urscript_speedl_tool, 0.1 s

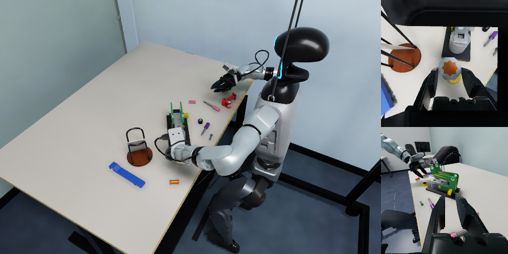R 109 699 891, -83 17 -53, -53 0 85, 20. L -50 777 615, -18 70 69, 97 0 25, 46. Camera 843, 0 73 69, 100 -1 0

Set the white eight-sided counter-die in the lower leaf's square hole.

speedl(in_tool([0.000, 0.000, 0.000, 0.00, 0.00, 0.00]), a=5) # right
rq_move(194) # right
speedl(in_tool([0.026, 0.021, 0.011, -0.12, 0.00, 0.11]), a=5) # left
rq_move(254) # left
